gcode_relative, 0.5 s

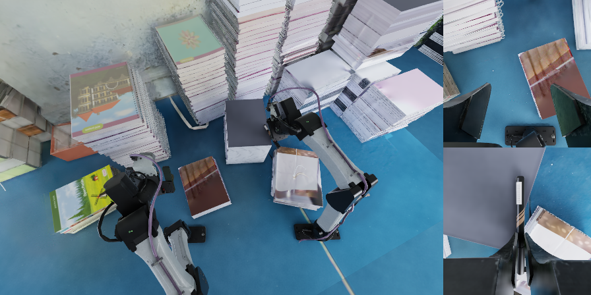R 395 -113 229, 51 16 -85, 32 -95 2, 9. L 194 356 302, 83 -1 -56, 0 -100 1, 87. Camera -7 116 921, 45 1 -89, -2 -100 -2

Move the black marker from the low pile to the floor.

T1 G91 G1 X0.6 Y-75.3 Z-7.0 A-0.2 B0.9 C-8.0 S0.1
